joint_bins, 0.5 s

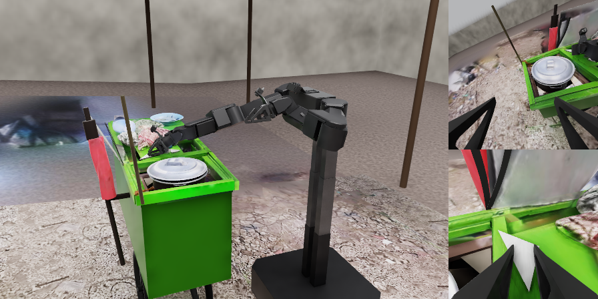R joints -78 -6 61 -9 -63 -29 25, 793 -156 20, 80 -22 -55, -27 -96 -1, 33. L joints 91 -55 -81 138 38 62 -81, 426 219 249, 93 0 -37, -13 -94 -31, 99. Camera 1081 1683 702, -32 -88 -34, -94 35 0

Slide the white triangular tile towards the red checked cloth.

127 128 128 129 128 128 128 82 128 128 128 128 128 128 128 253
